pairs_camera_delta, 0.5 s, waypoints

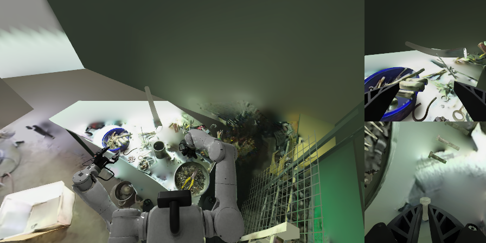R 57 276 1228, -10 70 71, -61 -61 51, 7. L -466 191 1061, 30 -53 79, 95 22 -21, 90. Camera 1147, -1 -64 -77

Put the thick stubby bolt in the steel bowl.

R: position x=+3 y=-35 z=-62 rotation rx=+3.6 ry=+3.4 rz=-3.0 grip=-7
